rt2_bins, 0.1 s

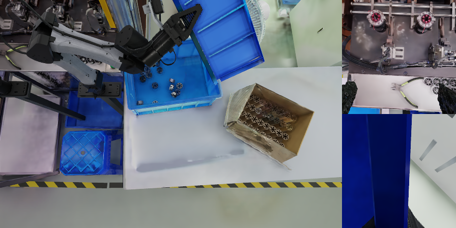R 55 -627 471, 46 -73 50, -68 7 73, 12. L 276 273 320, 48 1 -88, 1 -100 -1, 94. Camera -298 -542 851, 20 -4 -98, -1 -100 4

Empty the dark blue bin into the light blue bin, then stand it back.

0 128 128 129 127 128 127 255 128 128 128 128 128 128 0
